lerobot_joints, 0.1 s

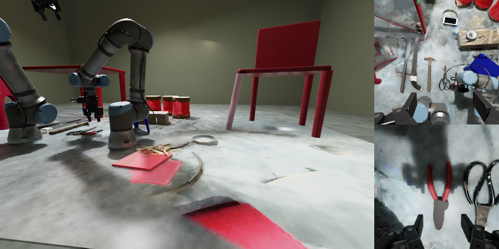R joints -14 -84 -133 -55 88 258, 218 9 84, -1 -2 -100, 3 100 -2, 64. L joints -94 -68 -46 -136 92 -4, 172 169 707, 38 -1 -93, 0 -100 0, 88. Camera -838 -757 312, 97 10 -21, 11 -99 1
{"right_j1.pos": -13.6, "right_j2.pos": -83.6, "right_j3.pos": -133.3, "right_j4.pos": -55.2, "right_j5.pos": 88.3, "right_j6.pos": 258.2, "right_grip.pos": 73, "left_j1.pos": -94.2, "left_j2.pos": -67.5, "left_j3.pos": -45.7, "left_j4.pos": -136.1, "left_j5.pos": 92.2, "left_j6.pos": -4.0, "left_grip.pos": 100}

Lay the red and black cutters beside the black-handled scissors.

{"right_j1.pos": -13.5, "right_j2.pos": -77.5, "right_j3.pos": -127.6, "right_j4.pos": -66.4, "right_j5.pos": 88.3, "right_j6.pos": 258.2, "right_grip.pos": 84, "left_j1.pos": -94.2, "left_j2.pos": -67.5, "left_j3.pos": -45.7, "left_j4.pos": -136.1, "left_j5.pos": 92.2, "left_j6.pos": -4.0, "left_grip.pos": 100}
